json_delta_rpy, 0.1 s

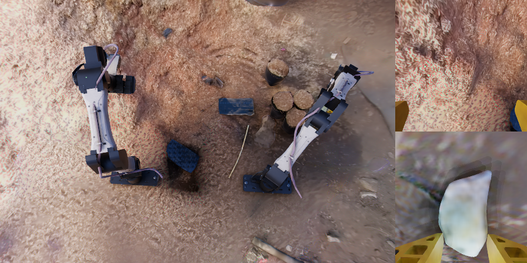R 374 -553 20, -10 -1 -100, -40 -92 4, 37. L 274 325 308, 46 -2 -89, -1 -100 1, 94. Camera -260 -5 1227, 37 2 -93, 6 -100 0

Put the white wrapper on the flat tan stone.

{"right": {"position": {"x": 0.0, "y": 0.1, "z": 0.6}, "rotation": {"roll": -0.1, "pitch": -0.1, "yaw": 0.0}, "grip": 0.35}}
